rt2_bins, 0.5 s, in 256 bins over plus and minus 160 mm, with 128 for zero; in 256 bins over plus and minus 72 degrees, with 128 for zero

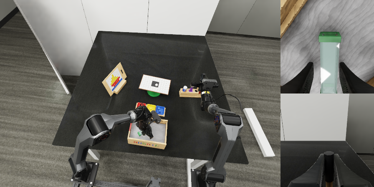R 580 -358 210, 100 -5 7, -5 -100 3, 12. L 235 15 65, 1 -1 -100, -81 -58 0, 35. Camera -137 33 999, 57 2 -82, 6 -100 2

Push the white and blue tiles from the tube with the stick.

0 129 128 124 128 127 128 255 129 128 172 123 124 128 168
